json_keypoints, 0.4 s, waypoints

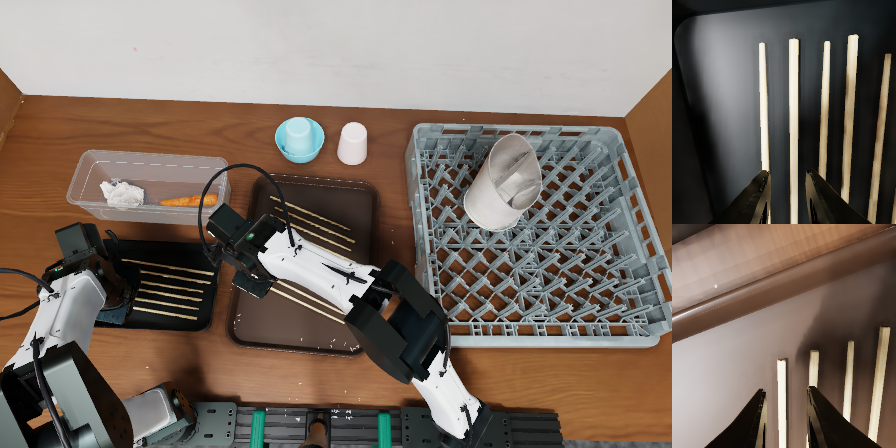R 272 133 52, 9 18 -98, 91 -41 1, 18. L 222 392 55, 16 21 -96, 98 -15 13, 17. Camera 8 -4 869, 43 -2 -90, 2 -100 3
{"right": {"points": [261.1, 111.5, 169.4, 254.8, 140.4, 51.6, 289.3, 125.0, 52.0]}, "left": {"points": [202.7, 366.5, 170.7, 240.0, 389.2, 57.5, 203.7, 394.5, 52.6]}}

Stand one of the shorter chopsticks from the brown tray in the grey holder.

{"right": {"points": [263.4, 118.6, 126.5, 250.5, 136.7, 7.2, 284.4, 122.0, 7.0]}, "left": {"points": [202.9, 366.8, 170.9, 240.3, 389.4, 57.6, 204.0, 394.7, 52.8]}}
